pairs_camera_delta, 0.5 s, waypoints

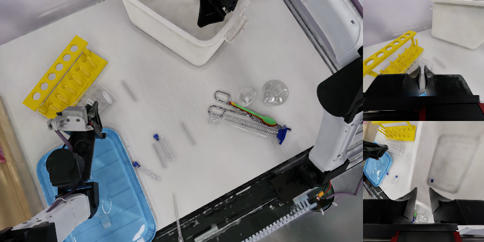R 51 -250 623, -70 13 70, 34 -81 49, 35. L -233 -41 694, 3 -95 30, 100 3 1, 10. Camera 757, 1 -21 -98

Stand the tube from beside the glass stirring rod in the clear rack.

R: position x=-30 y=+52 z=-42 rotation rx=-2.0 ry=+8.1 rz=+4.7 grip=+1 | L: position x=+0 y=+2 z=+8 rotation rx=-1.0 ry=+0.2 rz=-0.1 grip=-10
